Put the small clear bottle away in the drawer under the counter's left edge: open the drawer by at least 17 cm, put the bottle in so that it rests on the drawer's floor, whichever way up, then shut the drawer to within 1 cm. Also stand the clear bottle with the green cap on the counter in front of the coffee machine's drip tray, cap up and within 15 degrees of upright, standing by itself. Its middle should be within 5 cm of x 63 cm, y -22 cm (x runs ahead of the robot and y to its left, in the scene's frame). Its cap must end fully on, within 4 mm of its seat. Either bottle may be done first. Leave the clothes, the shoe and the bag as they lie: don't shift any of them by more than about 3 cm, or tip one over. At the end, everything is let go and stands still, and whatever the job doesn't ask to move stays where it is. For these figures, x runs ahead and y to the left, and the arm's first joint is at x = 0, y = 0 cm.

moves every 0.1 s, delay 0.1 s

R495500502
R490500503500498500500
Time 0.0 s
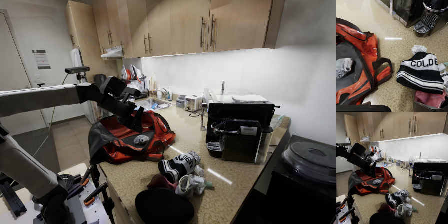C521 R465571389555568549567499426074

R478499507500496499500
R466500511500494499500
R449502516499491499500
R438508517497490499500
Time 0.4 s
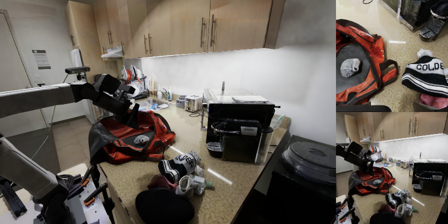C521 R458567394554564554572498431074

R428513519495490499500
R423517518494490499500
R424521517494493497500
R428525516494495495500
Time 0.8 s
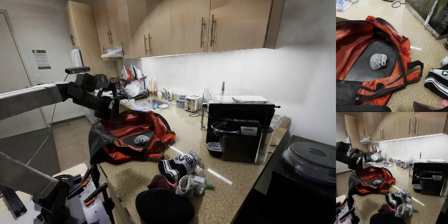C521 R432566405544561566585496447074

R433530516494498492500
R437534519495500490500
R440540523496502487500
R441541526499502485500
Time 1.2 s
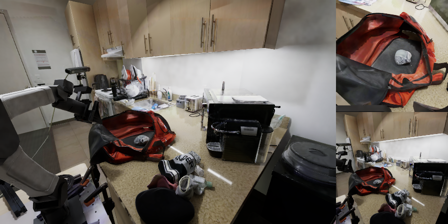C521 R404571413538560570591488461074

R443540528501502484500
R444539529503501484500
R448542531503501482500
R448541534504500482500
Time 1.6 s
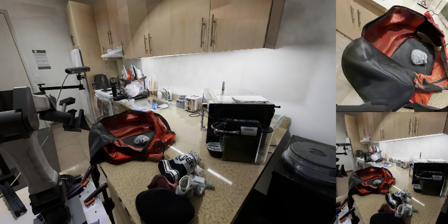C521 R382586421543557570590471468074

R452545536504499481500
R455550535502498480500
R462558532500498477500
R466563530498497475500
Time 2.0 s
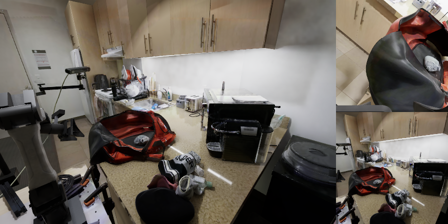C521 R365603432550549572584453473074

R473565525496497474500
R479566522495496474500
R487565517494497474500
R494565513494497474500
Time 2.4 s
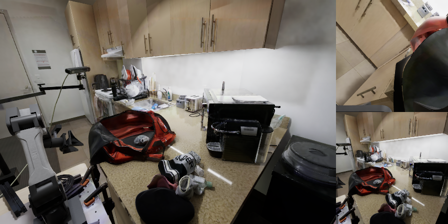C521 R355626440557540571572433480074

R501561507493497476500
R506558503493497477500
R508548500494498480500
R507540501496498483500
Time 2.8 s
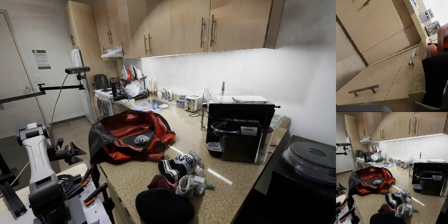C521 R354647443563533571556418488074

R506527500497499487500
R505518499498500490500
R504510499499500492500
R504506498499500494500
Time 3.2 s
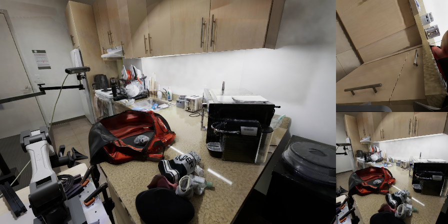C521 R355655444564529571549413491074

R506507495498500494500
R506508494498500495500
R506508494498500495500
R506508494498500495500
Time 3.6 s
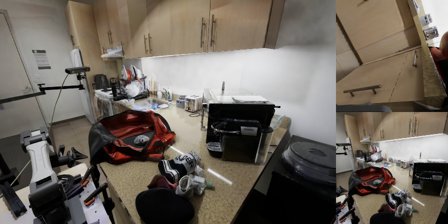C521 R354655445564528571548413491074

R506508494498500495500
R505507495498500496500
R503505496
R502501498
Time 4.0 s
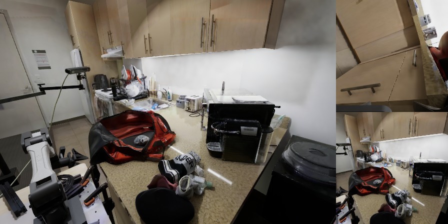C521 R356656444566527571545411492074

hold
hold
hold
hold
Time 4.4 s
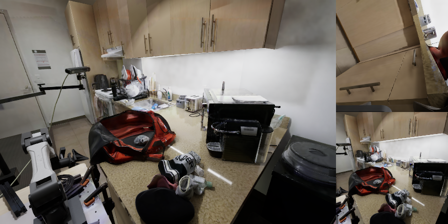C521 R356657443566526570544410493074

hold
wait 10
R502500499500501500460
R505501499499502499460
R513504496497504498460
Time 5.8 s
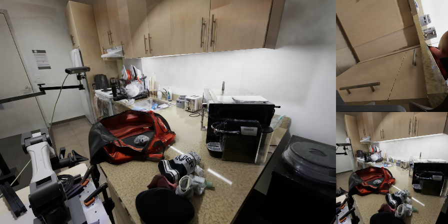C521 R356657443566526570543410493050

R521507494496507496461
R531511492494509494483
R539515491493512492500
R547520488491513490500
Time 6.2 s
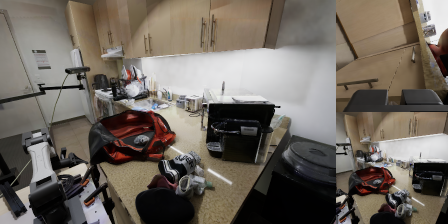C521 R359657442569527567541409494000

R550521487490513490500
R545517489492510491500
R537512494494508493500
R528508501497505495500
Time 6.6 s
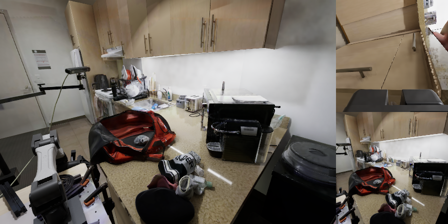C521 R372662439578526556533406498000

R523507505498503497500
R519508506
R517507506
R514504509
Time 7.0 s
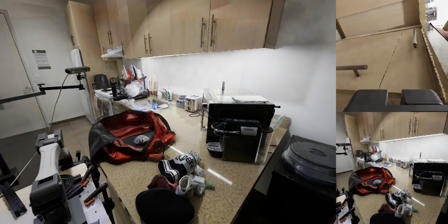C521 R378664440581525553531405499000

R511502510
R510501510
R509499509
R508499507
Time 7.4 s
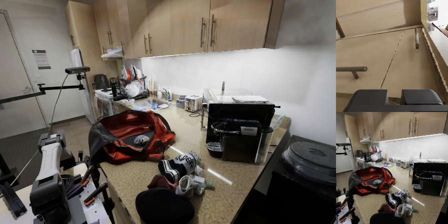C521 R381665441581525553530405500000

R507498506
R506497506
R505497505
R505497504
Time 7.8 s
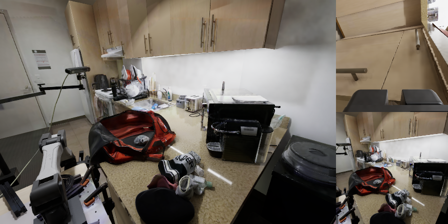C521 R381665442580525554530405500000

R505497503
R505497503
R505497503
R505497503
R505497503
R505497503
R504497502
R505497503
R506498505
R509498507
R510498509
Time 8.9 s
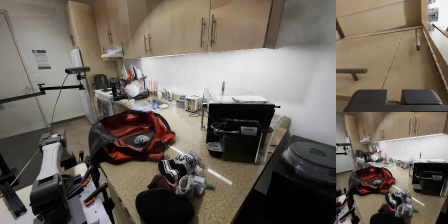C521 R381665442580525554529404501000

R511499511503501501500
R512499513504502502500
R510499514505502503500
R509499516505502503500
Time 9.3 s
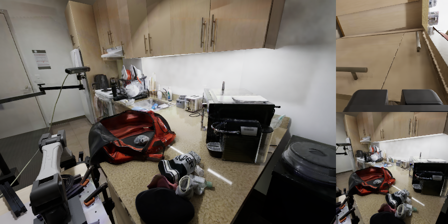C521 R381665442580525555527404505000

R506499518506502504500
R503499520507501505500
R501499521507501505500
R499499523508500505500
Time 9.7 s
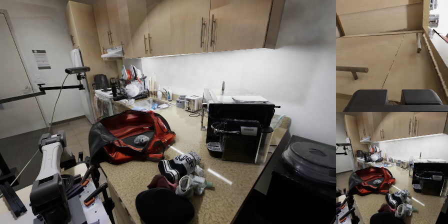C521 R381665443579525556525404507000

R496499524508499505500
R494499526508498505500
R491500529509497506500
R488500531509496507500
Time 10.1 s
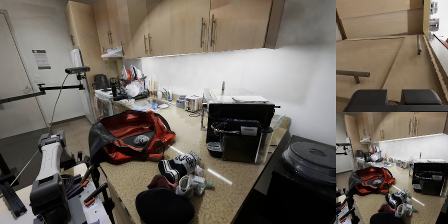C521 R379665446577526559526404508000

R485500535510495508500
R483500538511494510500
R480500541513493512500
R478500544514491515500
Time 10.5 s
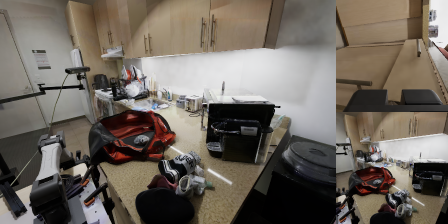C521 R374665450573526564528404507000

R478500545515492517500
R478500546515492519500
R478500547516493522500
R478501547517494524500
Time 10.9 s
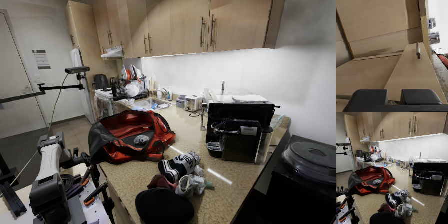C521 R368665458566527570536407502000

R480501546517496526500
R481501545518498528500
R483502544518499529500
R485502543517500528500
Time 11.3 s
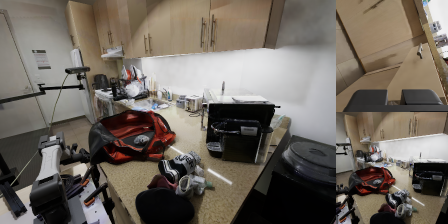C521 R360665467557530576553416493000

R487503542516500527500
R489503541515501526500
R492503539514502525500
R494503537513503524500
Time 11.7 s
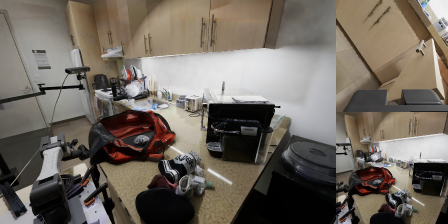C521 R352664475550532581570431484000

R500504532510503520500
R506505527508503516500
R510504517506504512500
R513502508505505509500
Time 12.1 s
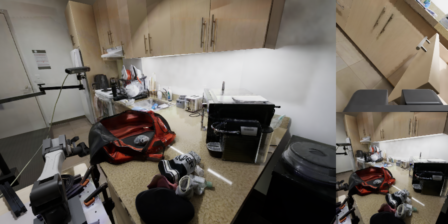C521 R347664482543534584581445480000

R510497495504506508500
R505493484503506508500
R501482474502507510540
R492472469503508512540
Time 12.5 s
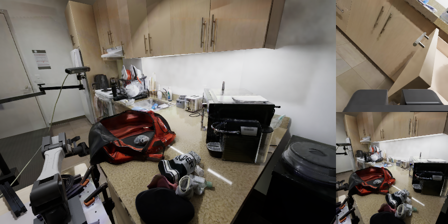C521 R349664480544535583584451476004

R483459469504509516540
R476449471505509519518
R472445469504509521500
R472449465502508521500
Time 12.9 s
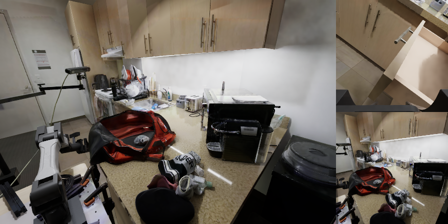C521 R350651473549539578586462465048

R478463467500507518500
R485478469498506514500
R490496476496503509500
R492508480494501505500
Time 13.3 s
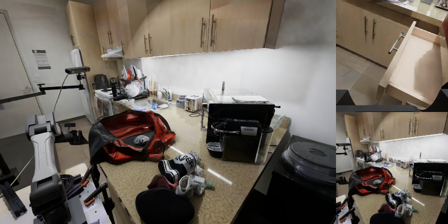C521 R347633468548542577588481456048

R491513483494499503500
R491511488495498502500
R489509491497497502500
R489508493497497502500
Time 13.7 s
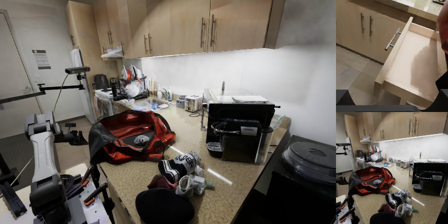C521 R348634466550545574587481454048

R500500500500500500500
hold
hold
R495500498
R491500497
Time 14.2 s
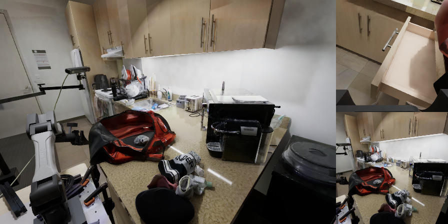C521 R350634467551545573586480452048

R491500496
R492500497
R493500497
R494500498
R496500499
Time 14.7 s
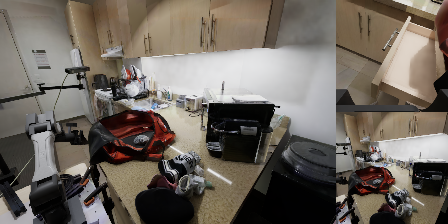C521 R349634466550545574586480453048

hold
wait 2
R502496498
R503492495
R506480488499500501500
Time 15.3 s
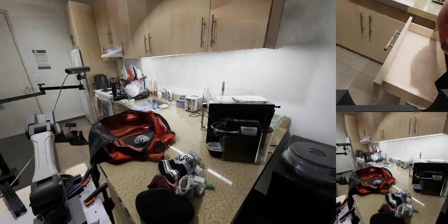C521 R348634466550545574586480454048

R507468484
R510451476500500503500
R511441470500500504500
R518436461498500505500
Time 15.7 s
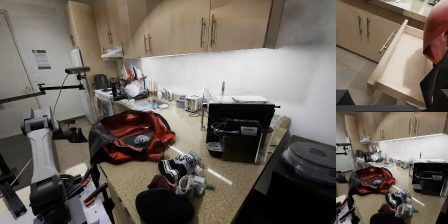C521 R352623460550545574586481453048

R523436456497500505500
R534443452494500504500
R541450450493500504500
R552458450491500504500
